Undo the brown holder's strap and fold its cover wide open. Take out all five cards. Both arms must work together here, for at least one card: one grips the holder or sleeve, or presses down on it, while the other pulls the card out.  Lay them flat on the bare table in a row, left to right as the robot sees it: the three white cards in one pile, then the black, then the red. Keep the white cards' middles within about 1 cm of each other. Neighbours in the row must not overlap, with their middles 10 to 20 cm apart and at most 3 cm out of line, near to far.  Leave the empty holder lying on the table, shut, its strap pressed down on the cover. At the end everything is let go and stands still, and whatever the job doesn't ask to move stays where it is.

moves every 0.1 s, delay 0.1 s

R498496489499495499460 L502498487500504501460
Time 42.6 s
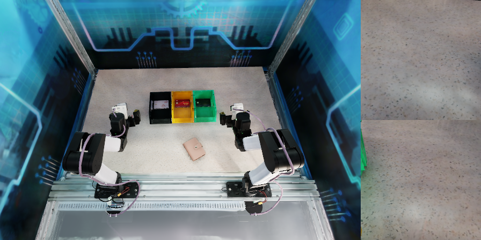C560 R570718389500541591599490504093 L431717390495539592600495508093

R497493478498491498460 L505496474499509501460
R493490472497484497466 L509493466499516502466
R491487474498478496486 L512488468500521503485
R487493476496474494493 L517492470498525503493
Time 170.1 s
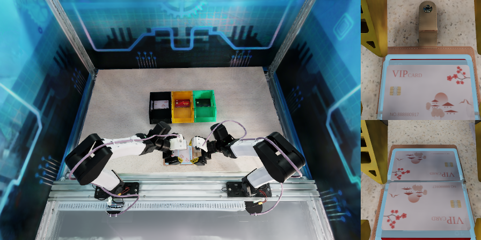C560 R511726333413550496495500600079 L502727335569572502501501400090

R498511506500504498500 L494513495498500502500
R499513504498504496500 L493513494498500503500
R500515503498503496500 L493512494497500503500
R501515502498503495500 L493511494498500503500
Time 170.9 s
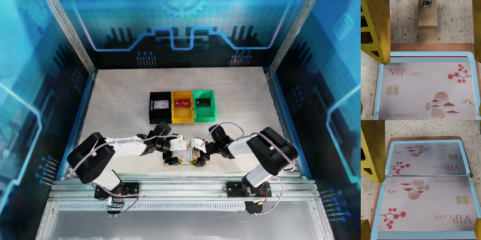C560 R511730333414551495496504600079 L502729335569573501501500400090

R505516499497504493500 L493509495498499502500
R506519498496504492500 L493509495498499503500
R508521497495505491500 L493510495498499503500
R509523496495505490500 L493510495498499503500
R509523496495505490500 L493510495498499503500
R509523496494505490500 L493510495498499503500
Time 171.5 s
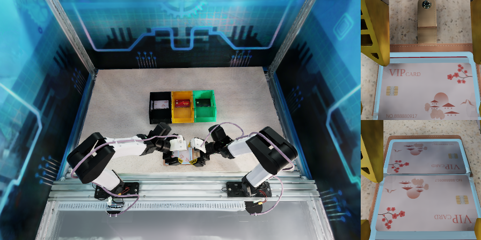C560 R511730333414552495496503600079 L502729335569572501501500400090

R509523496494505490500 L493509495498499503500
R509522496494505490500 L493509495498499502500
R509522496494505490500 L495506497
R509522496494505490500 L496504499
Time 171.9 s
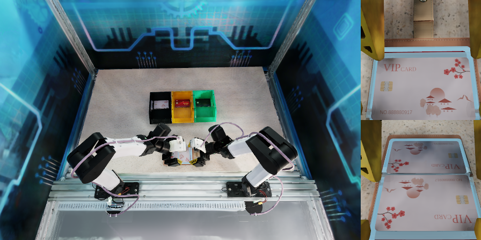C560 R511730333414552495496503600079 L501730333568573500501499400090

R509522496494505490500 L497503499
R509522496494505490500 L497503499
R509521495494504491500 L497503500
R509521495494504491500 L497503499
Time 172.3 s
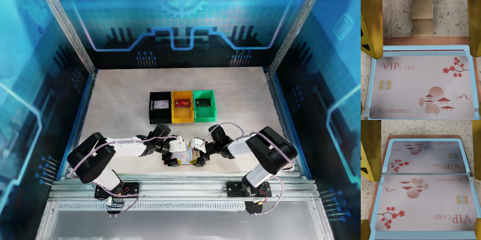C560 R511730333414552495496503600079 L501730333568573500501499400090

R509521496494504491500 L497503499
R509521495494504491500 L497503499
R509521496494504491500 L497503499
R509520496494504491500 L497503499
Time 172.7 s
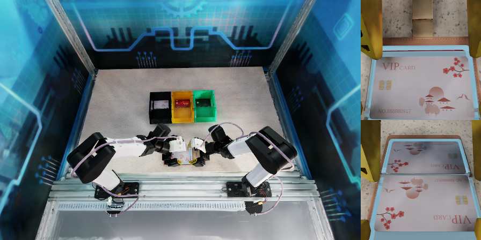C560 R511730333414551495496503600079 L501731333568573500501499400090

R509520495494504491500 L497503500
R509520495494504491500 L498501500
R509520495494504491500 L499501501
R509520495494504491500
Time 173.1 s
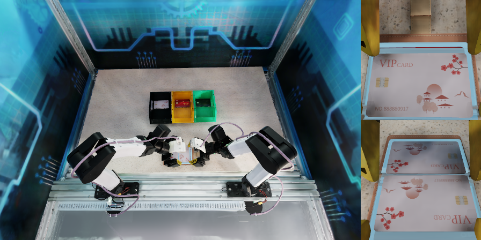C560 R511730333414551495496503600079 L500731333568574500501499400090

R511524494493505489500 L497502501499499501500
R512526493492505488500 L496503501
R513527493492505488500 L496504500499498502500
R514529492492505487500 L496505499
R516531491491506486500 L497505500498499502500
R517534490490506484500 L497505502498498502500
R519536489489506483500 L498505502
R519536489489506483500 L498503501
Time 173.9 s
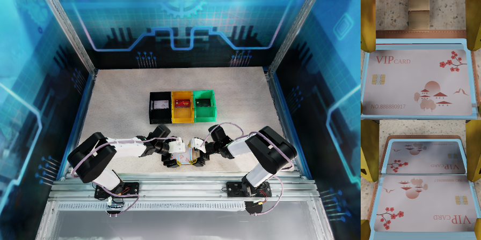C560 R511730333414551495496503600079 L500732332567574499501498400090

R519536489489506483500 L498503501
R519535489489506483500 L498503501
R519535489489507483500 L498503501
R519535489489507483500 L498503501
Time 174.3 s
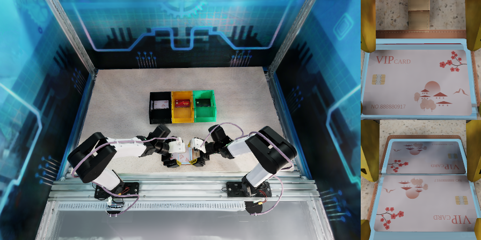C560 R511730333414551495496502600079 L500732332567574499501498400090

R519535489489507483500 L498503501
R519535489489507483500 L499503501
R519535489489507483500 L499503500
R519535489489507483500 L498501501
R519535489489507484500 L498499501500499501500
R519535489489507484500 L498499502
R519535489489507483500 L497499503
R519535489489507483500 L497500503
R519535489489507483500 L497500502
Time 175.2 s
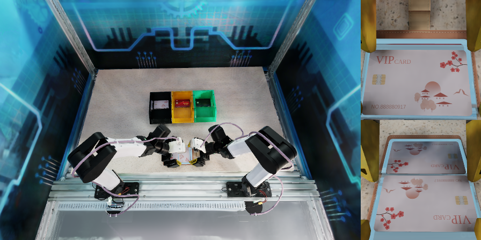C560 R511730333414551495496502600079 L500732333567574499502498400090

R519535489489507483500 L497501502
R519535489489507483500 L497502502499498501500
R519535489489507483500 L497503502
R519535489489507483500 L497503502
R519535489489507483500 L497503502
R519535489489507483500 L497503502
R519535489489507483500 L497504502
R519535489489507483500 L497504502
R519535489489507483500 L497503502
R519535489489507483500 L497503502
R519535489489507483500 L497503502
R519535489489507483500 L497503502
R519535489489507483500 L497502502
R519535489489507483500 L497501502
R519535489489507483500 L498499502500499501500
R519535489489507483500 L498498502501499500500
R519535489489507483500 L498498502
R519535489489507483500 L498498502
R519535489489507483500 L498498502
R519535489489507483500 L498498502
R519535489489507483500 L498498502
R519535489489507483500 L498498502
R519535489489507483500 L498498502
R519535489489507483500 L498498502
R519535489489507483500 L499494503502499499500
R519535489489507483500 L499489504503499498500
R519535489489507483500 L499489504503499498500
R519535489489507483500 L500489504503499498500
R519535489489507483500 L499491503
R519535489489507483500 L499494503502499499500
R519535489489507483500 L498496502501499500500
R519535489489507483500 L498497502
R519535489489507483500 L498497502
R519535489489507483500 L498497502
R519535489489507483500 L498497502
R519535489489507483500 L498497502
R519535489489507483500 L498497502
R519535489489507483500 L498497502
R519535489489507483500 L498497502
R519535489489507483500 L498498502
R519535489489507483500 L499498502
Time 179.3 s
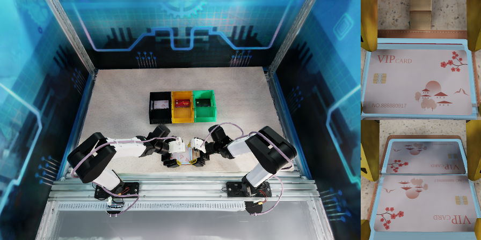C560 R511730333414551495496502600079 L500732333567574500503498400090

R519535489489507483500
R519535489489507483500
R519535489489507483500
R519535489489507483500
R519535489489507483500
R519535489489507483500
R519535489489507483500
R519535489489507483500
R519535489489507483500
R519535489489507483500
R519535489489507483500
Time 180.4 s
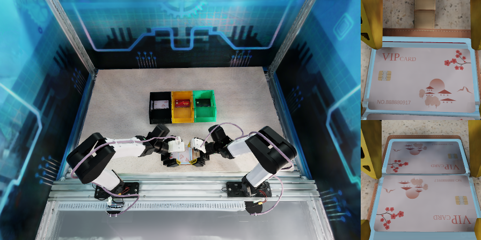C560 R511730333414551495496502600079 L499732333567574501503498400090

R519535489489507483500 L501501499
R519535489489507483500 L502502500499501501500
R519535489489507483500 L502504500
R519535489489507483500 L502505501
R519535489489507483500 L502504501
R519535489489507483500 L502504501
R519535489489507483500 L502504501
R519535489489507483500 L502504501
R519535489489507483500 L502504501
R519535489489507483500 L502504501
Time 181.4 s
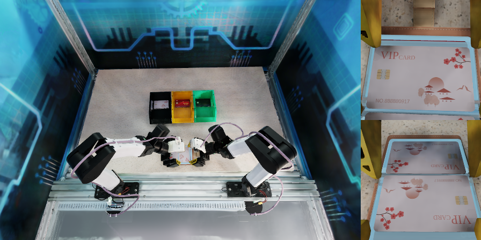C560 R511730333414551495496502600079 L499732333567575500503497400090

R519535489489507483500 L503502502
R519535489489507483500 L503501502
R519535489489507483500 L503500502
R519536489489507483500 L503500502
R519535489489507483500 L503500502
R519536489489507483500 L503500502
R519536489489507483500 L503500502
R519536489489507483500 L504499503
R519535489489507483500 L505498503501501500500
R519536489489507483500 L506497503502502499500
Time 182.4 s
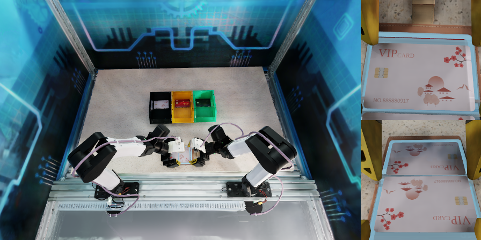C560 R510730333414551495496502600079 L499733333566575500503496400090

R519535489489507483500 L506496504502502499500
R519535489489507483500 L506496504502502499500
R519535489489507483500 L506496504503502499500
R519535489489507483500 L505497503502502499500
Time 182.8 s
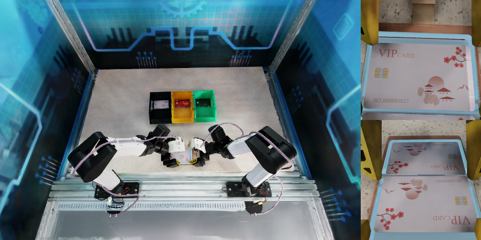C560 R510730333414551495496502600079 L499733333566576499503496400090

R519535489488507483500 L504499502502502499500
R519535489489507483500 L504499502502502499500
R519535489489507483500 L504499502502502499500
R519535489488507483500 L504499502502502499500
R519535489489507483500 L504499502502502499500
R519535489489507483500 L504499502502502499500
R519535489488507483500 L504499502502502499500
R519535489489507483500 L504499502502502499500
R519535489489507483500 L504499502502502499500
R519535489488507483500 L505495503503502498500
R519535489489507483500 L506491504504502497500
R519535489489507483500 L505489504504501496500
R519535489488507483500 L504488504504501496500
R519535489488507483500 L504489503504501496500
R519535489489507483500 L504491503504501496500
R519535489489507483500 L504493502503501497500
R519535489489507483500 L503495502503501497500
R519535489488507483500 L503495502503501497500
R519535489488507483500 L503495502503501497500
R519535489489507483500 L503495502503501497500
R519535489489507483500 L503495502503501497500
R519535489488507483500 L503495502503501497500
R519535489488507483500 L503495502502501498500
R520535488488507483500 L501497500
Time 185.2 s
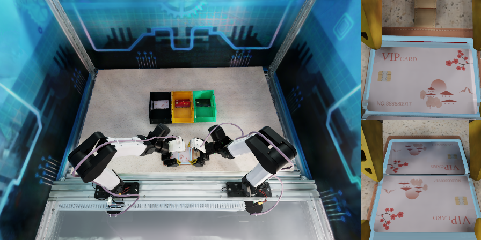C560 R510730333414551495496502600079 L500732334566575500503497400090

R519535489488507484500 L501497500
R519535488488507484500 L501497500
R519535488488507483500 L501497500
R519535489488507483500 L501497500
R519535489488507484500 L501497500
R519535489488507484500 L501497500
R519535489488507484500 L501497500
R519535488488507484500 L501497500
R519535489488507484500 L501497500
R519535489488507484500 L501497500
R519535488488507483500 L500498500
R519535488488507483500 L500498500
R520535489488507483500 L501498499
R519535489488507483500 L501498499
R519535488488507484500 L501498499
R520535488488507483500 L500498500
R520535488488507483500 L500498500
R519535488488507483500 L500498500
R519535488488507483500 L500499499
R519535488488507483500 L500500498
R519535489488507484500 L500502498
R520535488488507483500 L499504498499500501500
R519535488488507483500 L498504497
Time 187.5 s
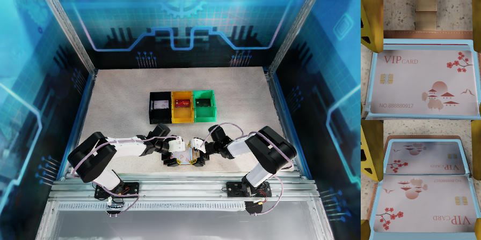C560 R510731333414551495496502600079 L500732334567574501502499400090

R519535488488507483500 L498504497
R519535489488507484500 L498504498
R520535488488507483500 L498504498
R519535488488507483500 L498504498
R520535488488507483500 L498504498
R520535488488507483500 L498504498
R520535488488507483500 L498504498
R519535488488507483500 L498504498
R519535488488507483500 L498504498
R519535489488507483500 L498504498
R520535489488507484500 L498504498
R520535488488507483500 L498504498
R519535488488507483500 L498504498
R520535488488507483500 L498504498
R520535488488507483500 L498503498
R519535489488507483500 L498503498
R520535488488507483500 L499503498
R519535488488507483500 L499503498
R519535488488507483500 L499503498
R520535488488507483500 L499503498
R520535488488507483500 L499503498
R520535488488507483500 L499503498
R519535489488507484500 L499502498
R519535488488507483500 L499502499
R520535488488507483500 L499502499
R520535489488507483500
R520535488488507483500
R520535488488507483500
R520535489488507483500
R520535489488507483500 L499501499500501500500
R520535489488507483500 L498501499
R520535489488507483500 L498502499
R520535488488507483500 L498502499
R520535488488507483500 L498502499
R520535489488507483500 L498502499
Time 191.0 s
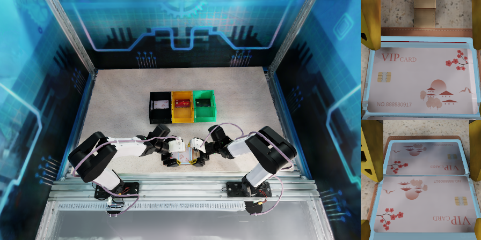C560 R510730333414551495496502600079 L500732333567574500502498400090

R520535488488507483500 L498501499
R520535488488507483500 L498502499
R520535488488507483500 L498502499
R520535488488507483500 L498502499
R520535488488507483500 L498502499
R520535488488507483500 L499497500501501499500
R520535488488507483500 L501492500503501498500
R520535489488507483500 L501492500503501498500
R520535488488507483500 L501491501503502498500
R520535488488507483500 L500494500502502499500
R520535489488507483500 L500497500
R520535488488507483500 L499500499501502500500
R520535488488507483500 L499502498500502501500
R520535488488507483500 L499502498
R520535488488507483500 L499502498
R520535489488507483500 L499502499
R520535488488507483500 L499502499
R520535488488507483500 L499502498
R520535488488507483500 L499502498
R520535488488507483500 L499502499
R520535488488507483500 L498502499
R520535488488507483500 L499502498
R520535488488507483500 L496505497499501502500
R520535488488507483500 L493508496499501504500
R520535488488507483500 L490511495498500506500
R520535488488507483500 L487514494497500507500
R520535488488507483500 L487514494497500507500
R520535488488507483500 L487514494497500507500
R520535488488507483500 L487513494497500507500
R520536488488507483500 L490510495498500505500
R520535488488507483500 L494507497499501503500
R520535488488507483500 L496504498500501502500
R520536488488507483500 L498502498500501501500
R520535488488507483500 L498503498
R520535488488507483500 L498503498
R520535488488507483500 L498503498
R520535489488507483500 L498503498
R520535488488507483500 L498503498
R520535488488507483500 L498502498
R520535489488507483500 L498503498
R520535488488507483500 L498503498
R520535488488507483500 L499499499501501500500
R520535488488507483500 L500495500502501499500
R520536488488507483500 L500492501
R520535488488507483500 L501490501502500498500
R520535489488507483500 L501492501
R520535488488507483500 L500494501
R520535488488507483500 L500496500501500499500
R520535488488507483500 L500498500500500500500
R520535488488507483500 L500498500
R520535488488507483500 L500498500
R520535488488507483500 L500497500
R520535488488507483500 L500497500
R520535488488507483500 L500498500
R520535488488507483500 L500498500
R520535488488507483500 L500497500
R520535488488507483500 L500498500
R520535488488507483500 L500498500
R520535488488507483500 L500497500
R520535488488507483500 L500498500
R520535489488507483500 L500498500
R520535488488507483500 L500498500
R520535488488507483500 L500497500
R520535488488507483500 L500498500
R520535488488507483500 L500498500
R520535488488507483500 L500498500
R520535488488507483500 L500498500
R520535488488507483500 L500497500
R520535488488507483500 L500498500
R520535488488507483500 L500498500
R520535488488507483500 L500498500
R520536488488507483500 L500498500
R520535488488507483500 L500498500
R520535489488507483500 L500498500
R520535488488507483500 L498499499
R520535488488507483500 L497500499499500501500
R520535488488507483500 L496501498
R520535488488507483500 L496501498
R520535488488507483500 L496500499
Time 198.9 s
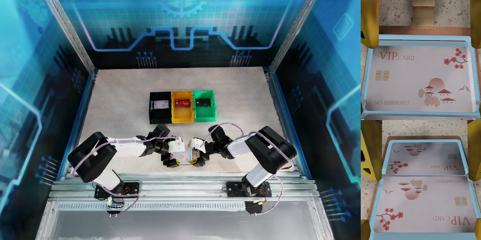C560 R510730333414551496496502600080 L499733333566575500502498400090

R520535488488507483500 L497500499
R520535488488507483500 L497500499
R520535488488507483500 L498500500
R520535488488507483500 L498500500
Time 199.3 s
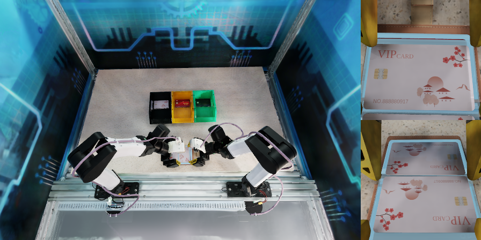C560 R510731333414551496496502600080 L499733333566575499502497400090

R520535488488507484500 L498500500
R520535488488507483500 L498500500
R520535488488507483500 L498500500
R520535488488507483500 L498500500
R520535488488507483500 L498500499
R520535488488507483500
R520535488488507484500
R520535488488507484500
R520535488488507484500
R520535488488507483500 L500499501
R520535488488507484500 L501499501
R520535488488507484500 L502499501
R520535488488507483500 L503499501
R520535488488507484500 L503499501
R520535488488507484500 L502499502
R520535488488507483500 L502499502
R520535488488507484500 L502499502
R520535488488507484500 L502499502
R520535488488507484500 L502499502
R520535488488507484500 L502499502
R520535488488507484500 L503499502
R520535488488507484500 L502499502
R520535488488507484500 L502499502
R520535488488507484500 L502499502
R520535488488507484500 L502499502
R520535488488507483500 L502499502
R520535488488507483500 L502499502
R520535488488507484500 L503499502
R520535488488507484500 L503499502
R520535488488507484500 L503499502
R520535488488507483500 L502499502
R520535488488507483500 L502499502
R520535488488507484500 L502499502
R520535488488507484500 L503499502
R520535488488507484500 L502499502
R520535488488507484500 L502499502
R520535488488507484500 L502499502
R520535488488507484500 L503499501
R520535488488507484500 L504499502
R520535488488507483500 L505499503
R520535488488507484500 L504499504
R520535488488507484500 L504499504
R520535488488507484500 L503499503
R520535488488507483500 L503499502
R520535488488507484500 L503499502
R520535488488507484500 L503499503
R520535488488507483500 L503499503
R520535488488507483500 L503499503
R520535488488507484500 L503499503
R520535488488507484500 L503499502
R520535488488507484500 L503499502
R520535488488507484500 L503499502
R520535488488507484500 L502499502
R520535488488507484500 L502499502
R520535488488507484500 L502498502
R520535488488507483500 L502498502
R520535488488507484500 L502499502
R520535488488507484500 L502499502
R520535488488507484500 L502499502
R520535488488507484500 L502499502
R520535488488507484500 L502498502
R520535488488507483500 L502499502
R520535488488507484500 L502499502
R520535488488507484500 L502498502
R520535488488507483500 L502498502
R520535488488507483500 L502499502
R520535488488507484500 L502499502
R520535488488507484500 L502498502
R520535488488507484500 L502498502
R520535488488507484500 L504497504502500499500
R520535488488507483500 L506495506503500498500
R520535488488507484500 L506494506503500497500
